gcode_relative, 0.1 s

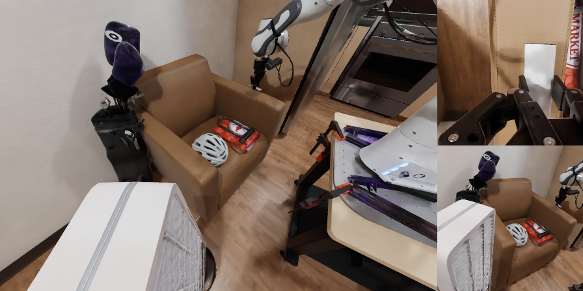R 607 -381 58, -1 0 -100, 25 97 0, 30. Camera 390 549 534, 31 -57 -76, -88 -47 0

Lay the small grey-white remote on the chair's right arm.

G91 G1 X0.0 Y0.0 Z-2.9 A0.0 B0.0 C0.0 S0.0
